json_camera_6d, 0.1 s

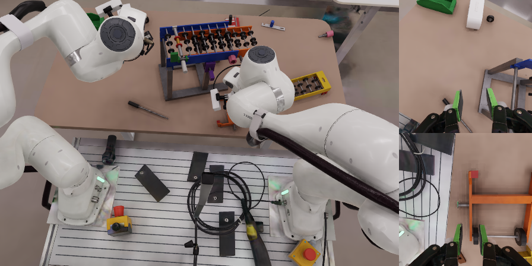R 156 -61 1056, -1 40 91, -11 -91 40, 26. L -211 -265 932, -13 -18 97, 86 -50 2, 38. Camera 1010, 1 -40 -92
{"right": {"position": [0.156, -0.061, 1.056], "rotation": [-0.994, 0.095, -0.051, -0.107, -0.910, 0.401], "gripper": 0.026}, "left": {"position": [-0.211, -0.265, 0.932], "rotation": [-0.487, -0.844, -0.223, 0.864, -0.504, 0.019], "gripper": 0.038}}

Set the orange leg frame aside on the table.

{"right": {"position": [0.156, -0.059, 1.057], "rotation": [-0.994, 0.094, -0.054, -0.108, -0.910, 0.401], "gripper": 0.026}, "left": {"position": [-0.211, -0.265, 0.932], "rotation": [-0.488, -0.844, -0.223, 0.864, -0.504, 0.019], "gripper": 0.038}}
